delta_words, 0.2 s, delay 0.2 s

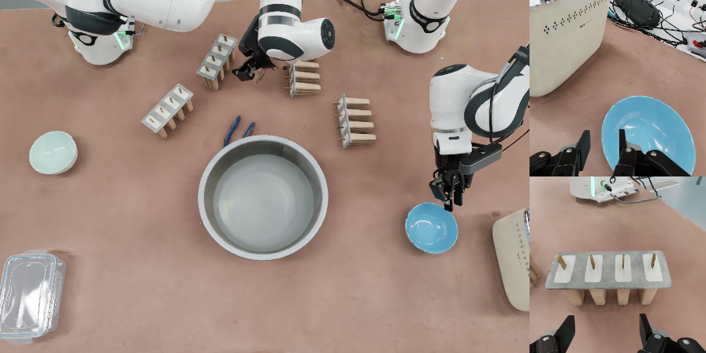R -101 945 687, -65 69 30, 42 0 91, 71. L 468 948 243, 21 67 -71, -87 -21 -45, 34. Camera 1042, -3 95 32, 100 3 0

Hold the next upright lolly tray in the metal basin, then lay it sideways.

R left 36 down 38 away 15 tipaway 0 open 1 L right 7 down 39 near 24 tipaway 0 open 1
